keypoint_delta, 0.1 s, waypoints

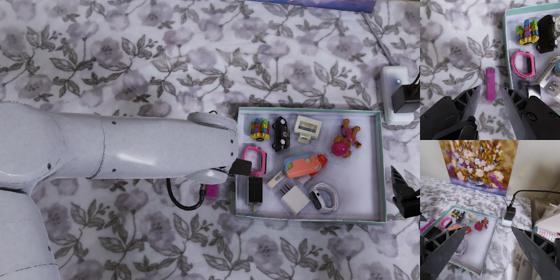R 347 885 254, -20 56 80, 97 -2 26, 78. L 6 1039 282, 3 99 14, 99 0 -16, 35. Camera 1091, 0 95 32, 100 0 0

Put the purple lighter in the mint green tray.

L500525499496501500505501499
